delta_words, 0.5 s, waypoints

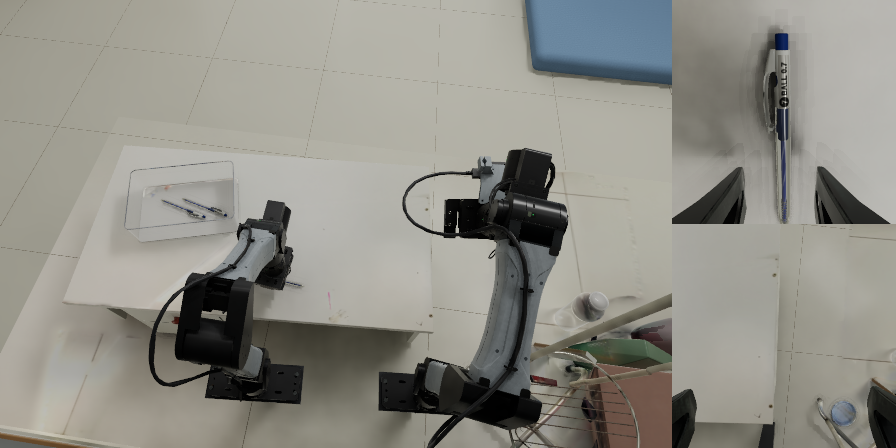R 269 681 366, 2 88 48, 100 -1 -3, 98. L -130 958 350, 0 100 1, 25 -1 97, 41. Camera 1258, 1 89 46, 100 -1 0

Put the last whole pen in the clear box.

R right 0 tipaway 0 L right 4 down 18 away 2 tipaway 0 close 15
